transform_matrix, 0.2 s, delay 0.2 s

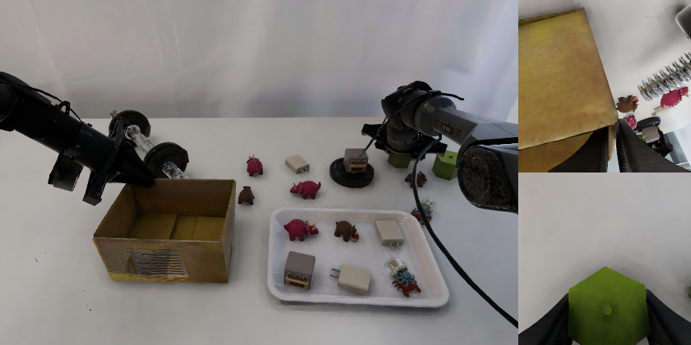R 632 -328 33, 54 -35 -77, -54 -84 0, 47. L 458 183 95, 18 -66 -73, 96 -5 27, 6. Camera -8 -16 457, 80 1 -60, 0 -100 -1
right matrix: 0.650 -0.539 0.536 0.632 -0.414 -0.842 -0.345 -0.328 0.638 0.003 -0.770 0.033; gripper: 0.047
left matrix: 0.214 0.961 0.175 0.458 0.752 -0.047 -0.658 0.183 -0.624 0.273 -0.732 0.095; gripper: 0.006

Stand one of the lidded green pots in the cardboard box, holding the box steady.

right matrix: 0.649 -0.539 0.536 0.632 -0.414 -0.842 -0.346 -0.328 0.638 0.003 -0.770 0.041; gripper: 0.043
left matrix: 0.216 0.961 0.171 0.458 0.749 -0.051 -0.660 0.183 -0.626 0.271 -0.731 0.095; gripper: 0.001
